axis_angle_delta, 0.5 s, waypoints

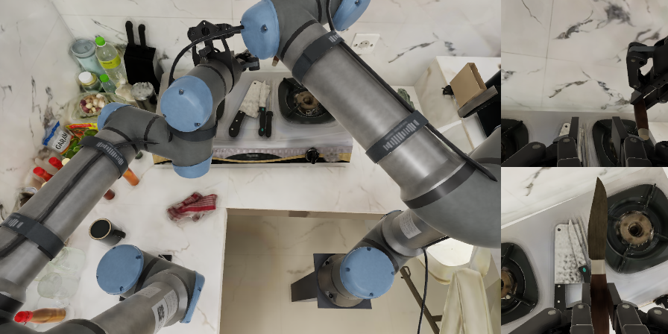R 544 -87 432, 30 -3 -95, -33 -94 -8, 17. L 456 22 470, 87 -24 -42, -14 -96 25, 32. Camera -87 -3 941, 46 -1 -89, 1 -100 2

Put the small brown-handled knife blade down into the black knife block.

right position: 0.0 0.0 0.0; rotation: -0.39 0.32 0.86 0.1; gripper: 0.0
left position: 1.4 -8.4 -0.9; rotation: 0.66 -0.48 -0.57 19.0; gripper: 3.2
